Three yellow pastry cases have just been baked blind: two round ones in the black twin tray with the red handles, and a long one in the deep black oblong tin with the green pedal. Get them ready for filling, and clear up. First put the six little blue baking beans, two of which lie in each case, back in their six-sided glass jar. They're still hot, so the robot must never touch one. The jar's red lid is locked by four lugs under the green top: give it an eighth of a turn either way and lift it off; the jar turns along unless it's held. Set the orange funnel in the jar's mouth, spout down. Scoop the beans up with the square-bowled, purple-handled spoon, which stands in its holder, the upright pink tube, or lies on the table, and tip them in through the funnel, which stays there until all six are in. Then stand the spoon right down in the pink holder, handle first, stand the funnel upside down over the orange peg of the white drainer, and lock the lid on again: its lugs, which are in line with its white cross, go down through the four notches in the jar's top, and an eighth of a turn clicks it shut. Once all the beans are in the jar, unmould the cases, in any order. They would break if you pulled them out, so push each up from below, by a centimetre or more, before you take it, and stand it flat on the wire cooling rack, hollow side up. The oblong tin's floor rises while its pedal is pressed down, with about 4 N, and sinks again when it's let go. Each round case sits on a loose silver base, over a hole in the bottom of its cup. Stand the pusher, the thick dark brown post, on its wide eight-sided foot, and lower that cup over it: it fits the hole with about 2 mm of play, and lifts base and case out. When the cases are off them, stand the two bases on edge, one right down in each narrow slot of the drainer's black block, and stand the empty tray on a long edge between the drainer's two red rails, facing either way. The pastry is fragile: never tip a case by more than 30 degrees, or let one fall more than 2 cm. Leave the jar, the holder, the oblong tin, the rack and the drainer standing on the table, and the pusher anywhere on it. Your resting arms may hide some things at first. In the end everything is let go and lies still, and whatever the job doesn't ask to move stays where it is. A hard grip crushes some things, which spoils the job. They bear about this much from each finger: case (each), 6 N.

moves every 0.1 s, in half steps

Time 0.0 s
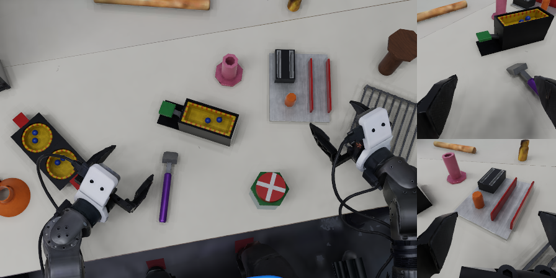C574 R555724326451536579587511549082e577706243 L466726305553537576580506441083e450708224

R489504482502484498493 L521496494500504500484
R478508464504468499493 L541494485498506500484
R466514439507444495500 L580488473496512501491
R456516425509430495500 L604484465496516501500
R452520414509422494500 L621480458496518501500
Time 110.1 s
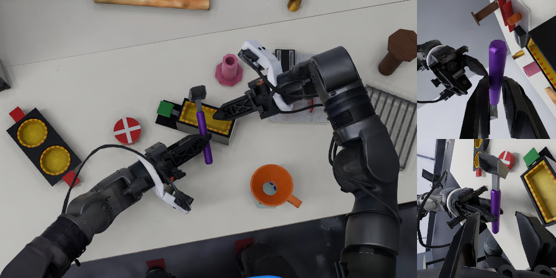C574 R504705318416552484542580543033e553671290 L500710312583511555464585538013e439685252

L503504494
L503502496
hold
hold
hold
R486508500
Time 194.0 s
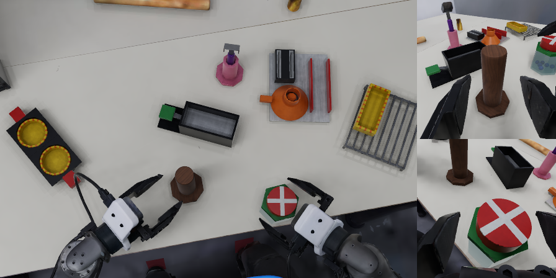C574 R530726287431537563563486577077e584693220 L484717291575516564565502424053e438694219

R557544451483530529500
R544536457486522522500
R521518475494512513500
R507508485495504507500
R497502491
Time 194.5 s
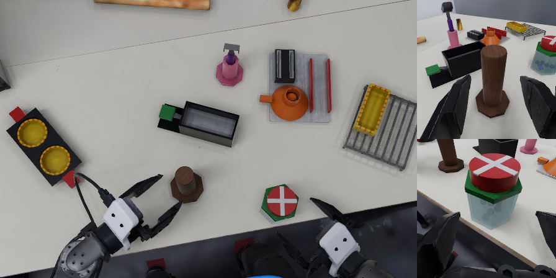C574 R538731282436534569573498569077e580690212 L484717291575516564565502424053e438694219

R497502491
R497502491
R495502491
R495502491
R497502493
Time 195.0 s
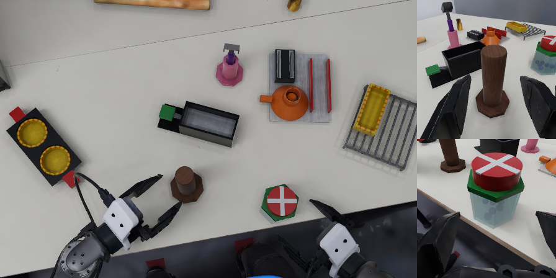C574 R537732281436534568573499569077e580690212 L484717291575516564565502424053e438694219

hold
hold
hold
R490506508
R480512519
R475516526
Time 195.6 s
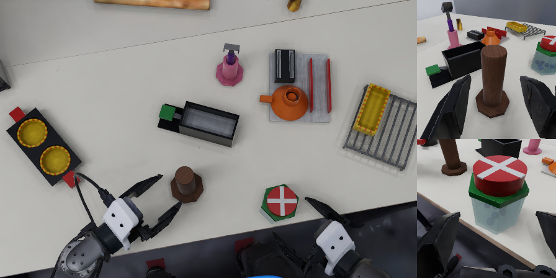C574 R536732282435533568572501569077e579692213 L484717291575516564565502424053e438694219

R475520524
R478518521
R480518521
R488512512
R495508505
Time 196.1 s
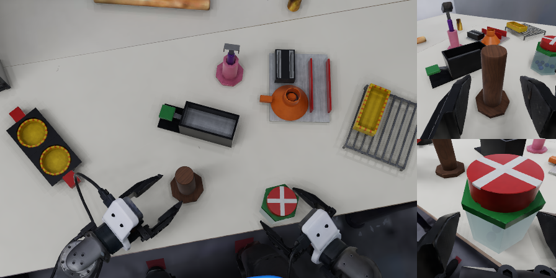C574 R531735287435534568572501569077e578697217 L484717291575516564565502424053e438694219

R498504502
hold
hold
hold
R500500502502502500464
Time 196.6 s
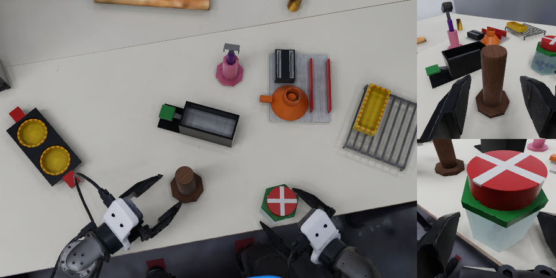C574 R531735287435535568573501569070e578698217 L484717291575516564565502424053e438694219

R500500502502502500464
R500500500500500500477
R500500500500500500486
R500500500500500500486
R500500500500500500486
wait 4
R497484506
R492468513
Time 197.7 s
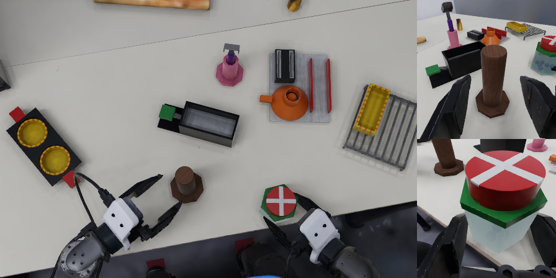C574 R531735287436535568573500569056e578698217 L484717291575516564565502424053e438694219

R480470531
R469476549
R477490537
R488496512
R498496502
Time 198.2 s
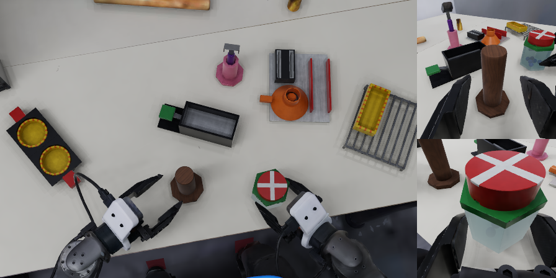C574 R527733293436536568573500569056e578701222 L484717291575516564565502424053e438694219

R498492502
R498492502
R497490504
R497492504
R498492502
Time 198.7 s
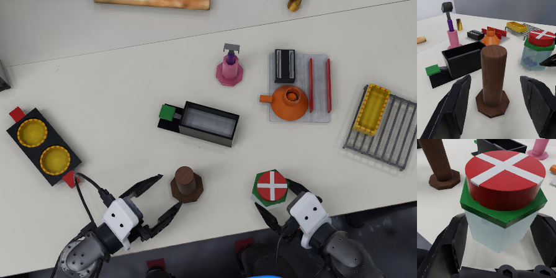C574 R527732293436536568573501569056e578701222 L484717291575516564565502424053e438694219

R500494502
R500496502
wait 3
R500506502
R500512502
R500514500
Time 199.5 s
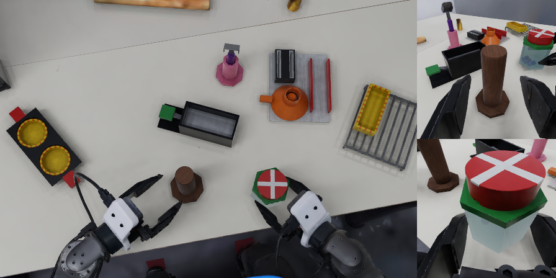C574 R527732294436534569573501568056e578701222 L484717291575516564565502424053e438694219

R500518498
R498518498
R498516498
R498510498
R498504498
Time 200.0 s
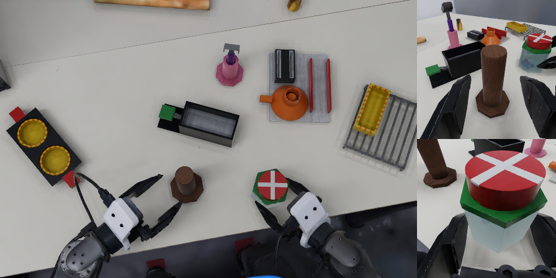C574 R527734294436534569574501567056e577702222 L484717291575516564565502424053e438694219

R496502497
R498502498
R498502498
hold
hold
hold
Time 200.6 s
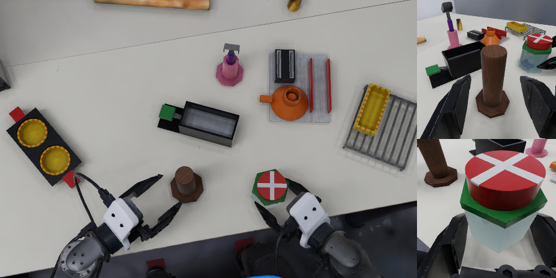C574 R527735294436535569573501568056e577702222 L484717291575516564565502424053e438694219

hold
R500502500502500500522
R500502500502500500522
R500504500500502500516
R502506498
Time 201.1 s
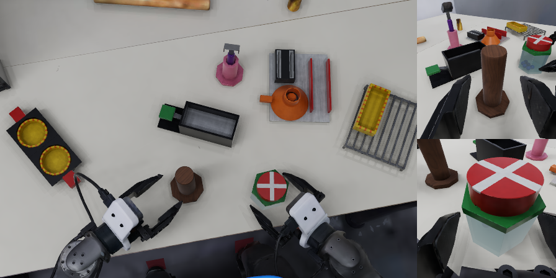C574 R527734294436533569573500568076e577702222 L484717291575516564565502424053e438694219

R502506498
hold
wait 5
R513490486 L487504502498486500492
R527480472 L475510504496472499492
R536464466 L456514507494452501495
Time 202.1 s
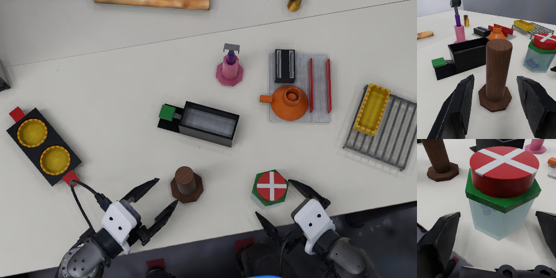C574 R530734290437536569574500568076e578699219 L481719291568517571572499431046e439694217

R536452470 L445514511496438501500
R521462483 L439516510494430501500
R509474497 L435516511494428501500
R499488504 L434518509493428503500
R500494502 L434522507491428503500
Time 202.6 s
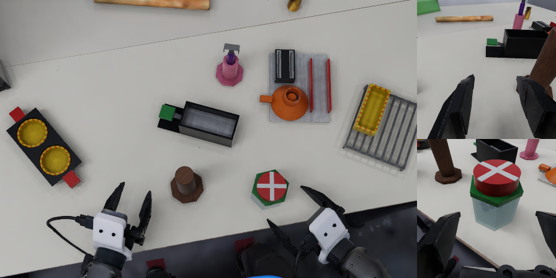C574 R533729287437534569574500568076e580694215 L467723292523522595597497478045e443696209

R500494500 L435524503491428503500
R500494500 L435526501489428502500
R502496500 L438528497489428502500
L440528498487430502500
L440528498487430502500
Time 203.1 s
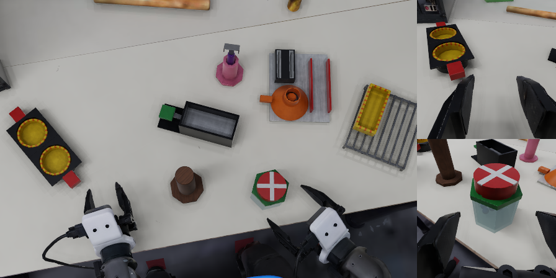C574 R533728287436533569574500568076e580694215 L452728293469528591594496534045e452705209

L440530496487432504500
L448528493487442504500
L457522492489452504500
L476514496493474505500e527518519
L490508496495490503500
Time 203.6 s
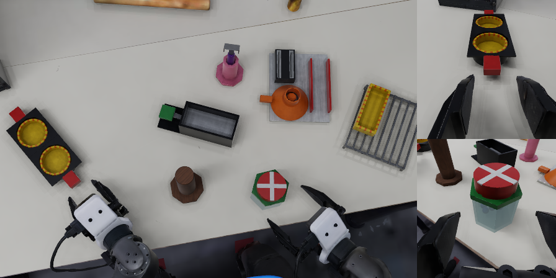C574 R533729287436533569574500568076e580693215 L443732293439533571576500565045e459712216

L498502498
L504500501
L508498501
L508498501
L508498501
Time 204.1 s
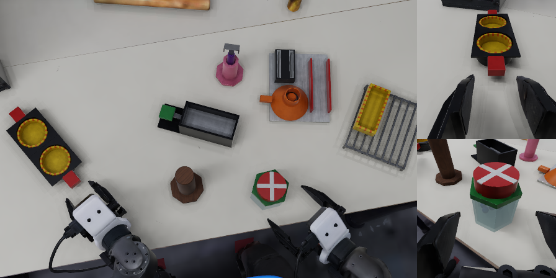C574 R534729287436534569574500568076e580693215 L443732292438533571575501566045e460713216

L508500501
L506500501
hold
hold
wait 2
L490506510
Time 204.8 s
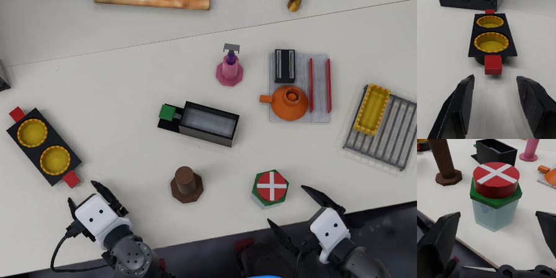C574 R534729287436534569574500568076e580693215 L443732293438533571576501565045e460713216

L482510521
L473514528
L471516525
L472516523
L472514523
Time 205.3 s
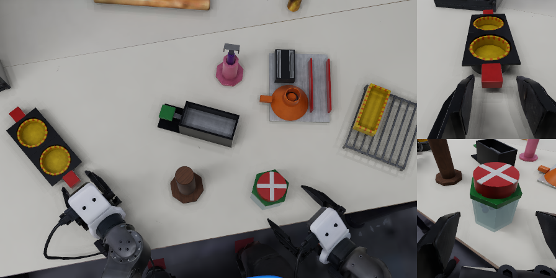C574 R534729287436534569574500568076e580693215 L439734298439533572577502564045e459713220

L479510515
L487506506
L492502501
L494500501
L493498503
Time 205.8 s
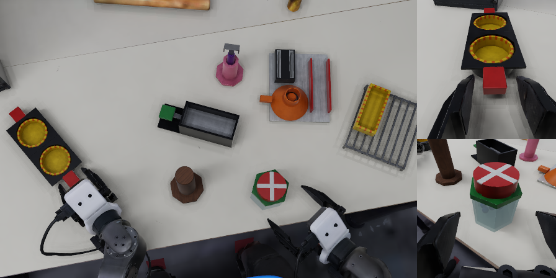C574 R534729287436534569574500568076e580693215 L438735299438533571576502565045e459713222

L496498501
hold
hold
hold
L498500500500500500464
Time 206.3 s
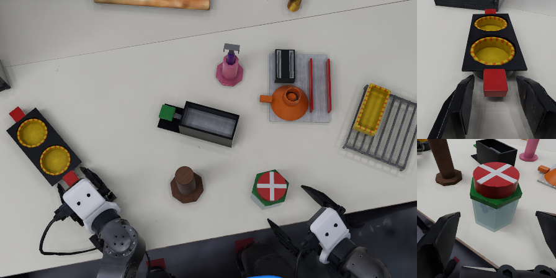C574 R534729287436534569574500568076e580693215 L437735299438533571576501565039e459713222

L498500500500500500464
L500500500500500500478
L500500500500500500488
L500500500500500500488
L500500500500500500488
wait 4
R494474501500496500492 L500482500
R487450502500492502492 L500464500
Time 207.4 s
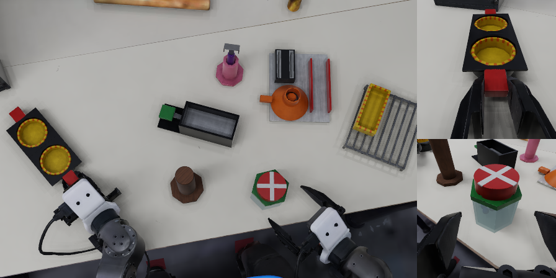C574 R533727287435534568572500569072e582693217 L437734299439534571576502565022e458713222

R464410506501476504495 L504446499500504500490
R447386511503466507500 L506436499502508498490
R420396514505448509500 L513438496503524496490
R404416516506438511500 L519446493503536494490
R423480511503448509500 L524450492503544494490
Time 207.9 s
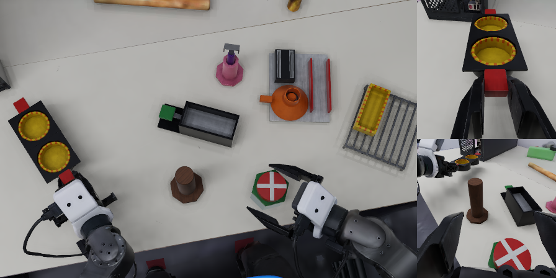C574 R518706291414526544545497589069e589691233 L439724298450536579585502553022e451708218

R451538504495464503500e488532567 L529452497503546492490
R480550500492484501500e489520527 L527454497503544492490
R491526503498492498500 L527458495505544493490
R498506502 L525462494505544493490
R501498506 L523460494505546493490
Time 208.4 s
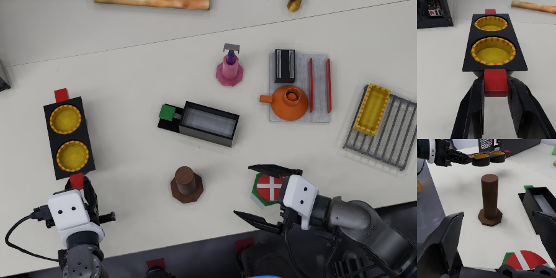C574 R513712290409526532534503594069e587694241 L445719295482540590598498520022e443697210

R501498506 L521458496507544493490
R501498506 L521458496508544491490
R501498504 L519460495508544491490
L515464495505544493490
L515464495505542495490
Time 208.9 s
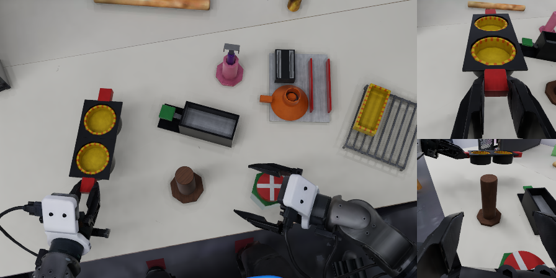C574 R513711290409526533534501594069e587694241 L451714293518540590598491484022e439688207

L515464495505542495490
L514466492505542495490
L514468492505542493490
L514470492505542493490
L514470492505542495490
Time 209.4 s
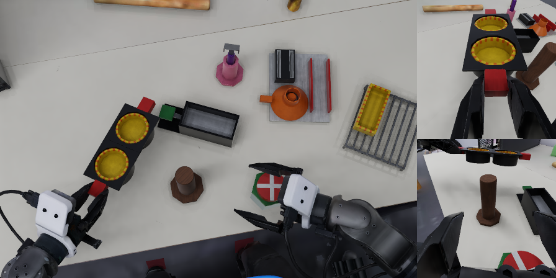C574 R513711291409526533534501594069e587694241 L456710290549539578587486452022e436682210

L512472492503544494490
L514476488501544494490
L514482488501542494490
Re505490505 L514484488501542494490
Re505490505 L514490488501542494490
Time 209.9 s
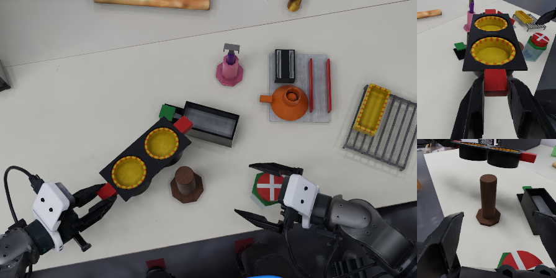C574 R514711291409527532534500594069e588694241 L461706288575535556564483425022e433681217

L513496486501544494490
R496498499 L513502484499540494490
L511504486499536494490
L504502490499522496490
L496500497500508498490
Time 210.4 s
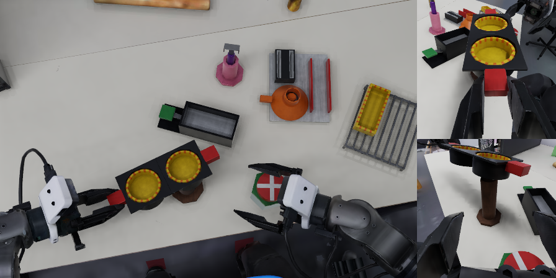C574 R513711290409526532534501594069e588693241 L465706286588533534541480411022e433683224

L494496501
L495492505
L495490505
L495490507
L495490505
L497490506
L499492504
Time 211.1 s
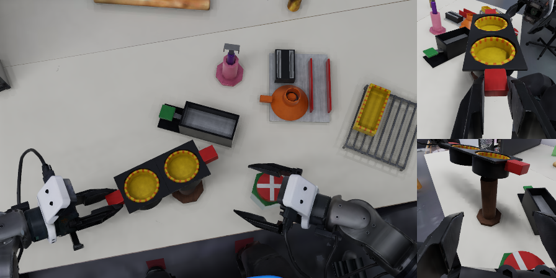C574 R513711290409526532534501594069e588693242 L464706286588533534542481411022e433683224

hold
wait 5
L498506500
L498510500
L500514498
L503520496
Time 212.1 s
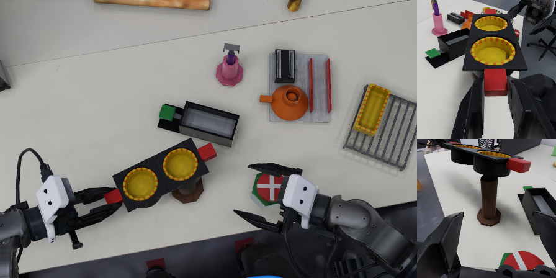C574 R513711290409526532534501594069e588693242 L464706286588532535542482411022e433684224

L503520494
L504520490
L504516490503502505490
L506516491509502506490
L505514495519502509490
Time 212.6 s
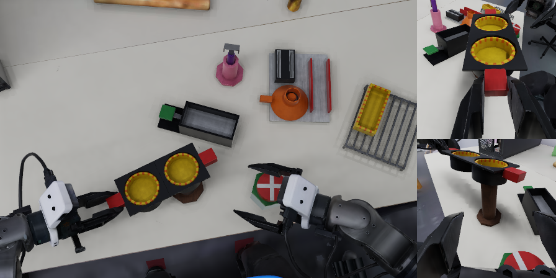C574 R513711290409526532534501594069e588693242 L464709285588532536542485411022e433685223

L505512495524502512490
L505514497524502512490
L505514497522502512490
L503512496515500509490
L503508496507500505490
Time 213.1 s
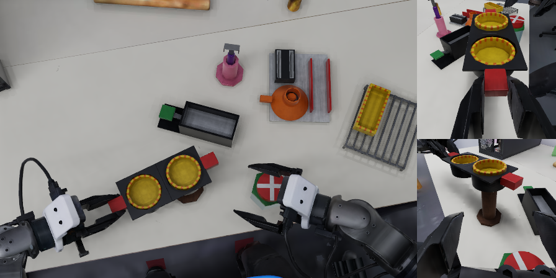C574 R513711290409526532534501594069e588693242 L464711285585533540542501409022e434688220

L502504498
L504504499
L504504499
L502504498
L503504496
L502504498
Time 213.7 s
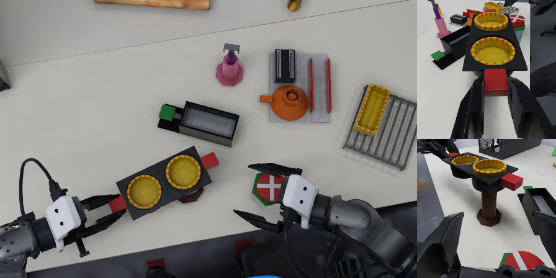C574 R513711290409526532534501594069e588693242 L465711284585533540542502409022e435688220

L502502498
hold
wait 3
R483494505499496496500 L500512500
R466488510498490489500 L500522500
R440484516493482481500 L498532500
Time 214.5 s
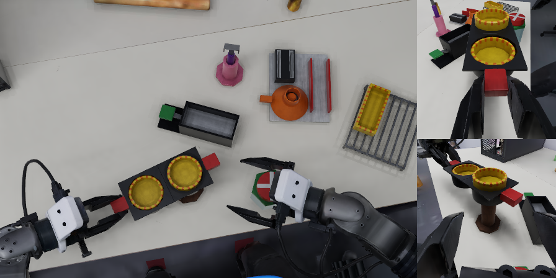C574 R509708293409528529530497595069e586693248 L465713285585533541542502409022e435689220

R426488519488478476500 L498534500
R430496514486480475500 L498534500
R448510509482486476500 L498534500
R477518506487496483500 L498534500
R493514505492500490500 L498532500
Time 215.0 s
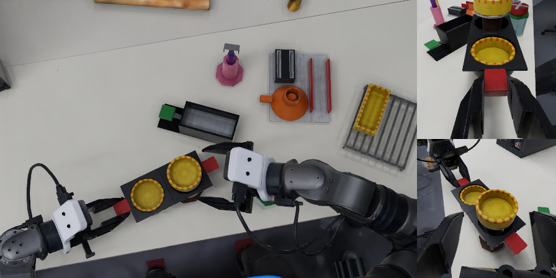C574 R496705295410541516517499599069e578693269 L465720285585533541543502410022e437693221

R503510505494502497500 L498522500
R501502506 L500512500
R501500506
R499498506
R499498504
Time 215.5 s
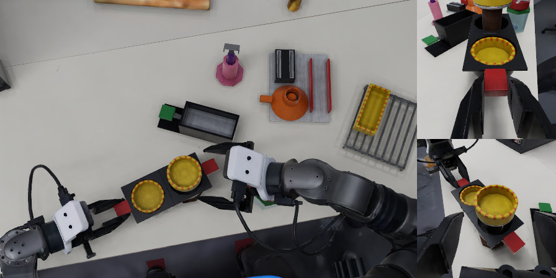C574 R497707295411542516518501598069e577693269 L465722285585533541542502409022e438695222

hold
hold
hold
R487504502
R475512502
R467520504
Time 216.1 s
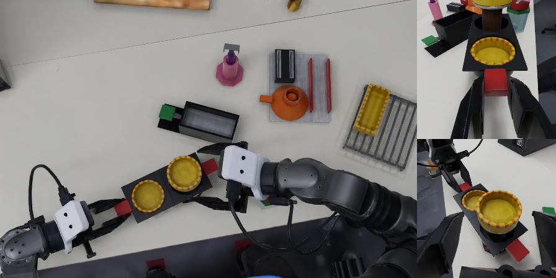C574 R494706295410541514516502599069e576694270 L465722285585533540542502409022e438695222

R470524509
R472522509
R474522508
R483516505
R493510503
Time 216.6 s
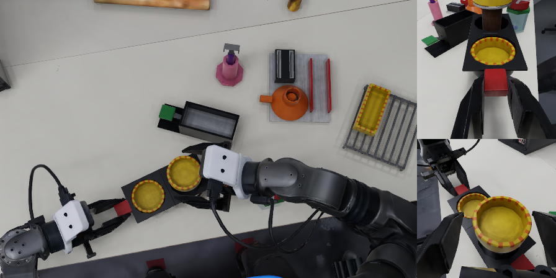C574 R488710296410542514517502599069e570697272 L465722285585533540542502409022e438695222

R499504504
hold
hold
R500502500502500498485
R500500500502500500485
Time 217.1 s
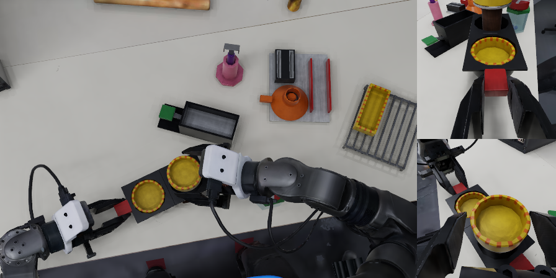C574 R488711297411542515517502598059e570697272 L465722285585533540542502409022e438695222

R500500500502500500492
hold
hold
hold
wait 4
R500486500
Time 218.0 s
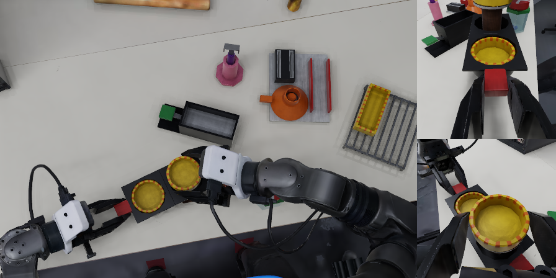C574 R488711297411542515517501598056e570697272 L465722285585533540542502409022e438695222

R500472500
R531466509498510500500
R564472519498520500500
R602484532498530500500
R615488538500534502500
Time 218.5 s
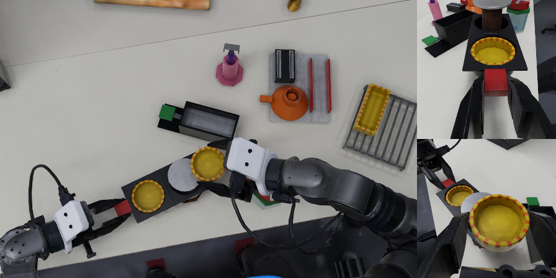C574 R501708301415545527531501595056e578693267 L465722285585533540542502409022e438695222

R624492544503538505500
R622494548505538505500
R623498552507540505500
R628500559510540504500
R632504558510542502500
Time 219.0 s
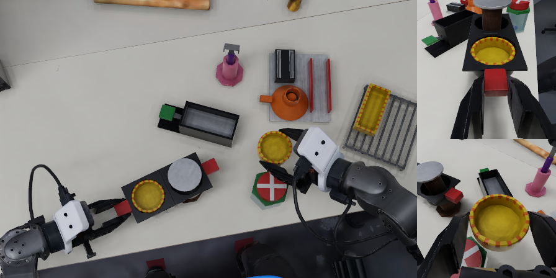C574 R529711309426544550558503582056e589689249 L465722285585533540542502409022e438695222

R636506558508542499500
R636510556506542499500
R638514557506542499500
R641520553504542499500
R642524549502542498500
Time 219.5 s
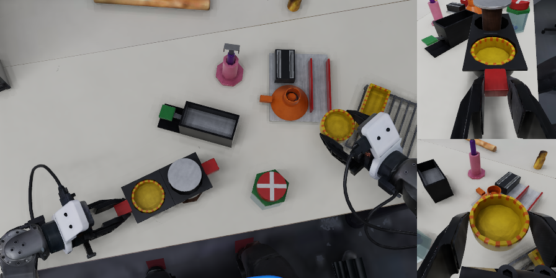C574 R557716320444542572579501561056e590689242 L465722285585533540542502409022e438695222

R642530547502542500500
R642534545500542500500
R641540543500542500500
R637548538498540498500
R613548528498534500500
